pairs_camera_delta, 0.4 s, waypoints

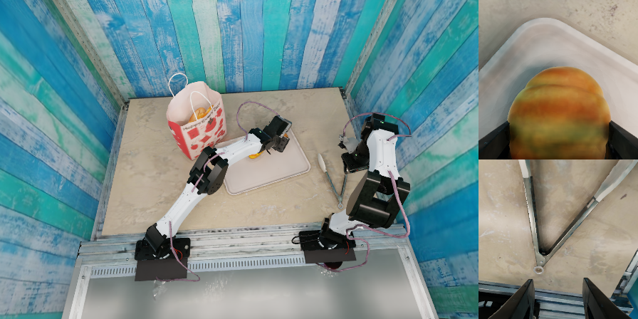R 412 39 939, 2 50 86, 96 -24 12, 33. L 179 -89 1138, 40 -9 91, 80 51 -30, 58. Camera 980, -2 -49 -87

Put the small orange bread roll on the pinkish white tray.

R: position x=-1 y=+0 z=+0 rotation rx=-0.4 ry=-0.4 rz=-0.3 grip=+1 | L: position x=+0 y=+0 z=+0 rotation rx=+0.1 ry=+0.0 rz=-0.6 grip=-35
